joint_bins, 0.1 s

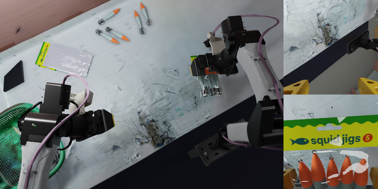R joints -23 82 60 -67 -17 -3, 238 -358 112, 13 27 -95, -32 -90 -30, 90. L joints -35 96 96 -78 35 -23, 220 40 237, -19 -57 -80, -20 -78 60, 58. Camera 58 3 1059, 22 -12 -97, -49 -87 0

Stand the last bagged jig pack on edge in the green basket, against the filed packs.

137 124 127 129 123 137 200 127 128 127 131 130 127 156
